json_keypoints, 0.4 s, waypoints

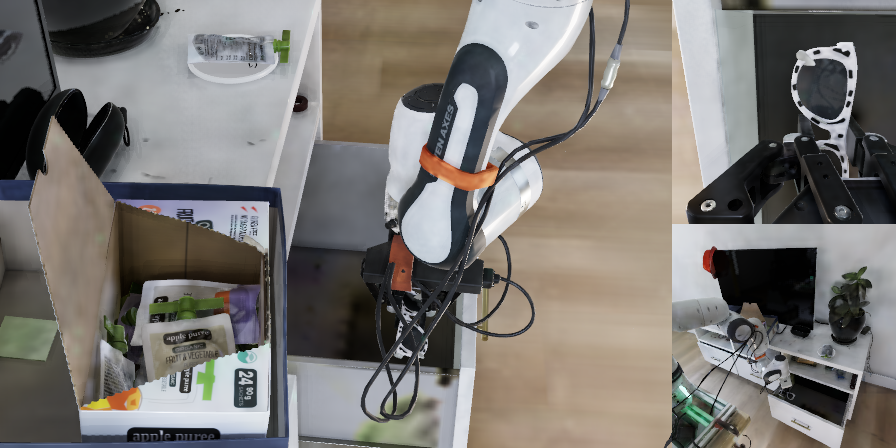R 472 -226 -252, 4 -1 -100, 100 2 4, 27. Camera 432 829 747, 10 -77 -63, -99 -13 0
{"arm": {"points": [466.9, -224.0, -132.3, 448.9, -226.0, -253.2, 495.6, -225.0, -251.2]}}

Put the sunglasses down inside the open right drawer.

{"arm": {"points": [471.5, -226.5, -147.8, 469.6, -226.9, -268.2, 489.6, -226.7, -266.9]}}
